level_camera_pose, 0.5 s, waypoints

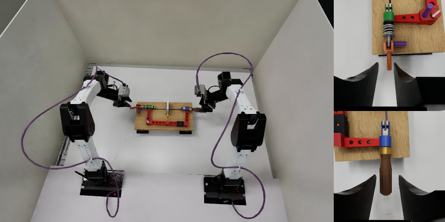R 185 863 486, -72 69 5, 8 0 100, 43. L -204 860 509, 84 54 0, -5 7 -100, 28. Camera 984, 0 88 47, 100 0 0
R546716372428569505508500600043 L449715377584554500495507400028

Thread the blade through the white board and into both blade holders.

R546715371427568506508500600043 L449716376584554498494505400028
